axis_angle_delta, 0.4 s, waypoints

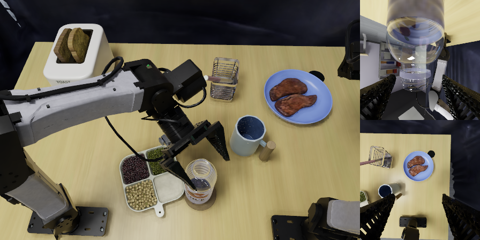R 275 -354 302, 42 2 -91, 1 -100 -2, 94. L 84 -37 209, -65 -61 -46, 68 -73 0, 93. Camera -88 2 713, 50 4 -87, 5 -100 -2

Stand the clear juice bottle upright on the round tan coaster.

right position: 0.0 0.0 0.0
left position: 3.2 3.1 4.0; rotation: 0.78 0.49 -0.39 1.4; gripper: 9.4
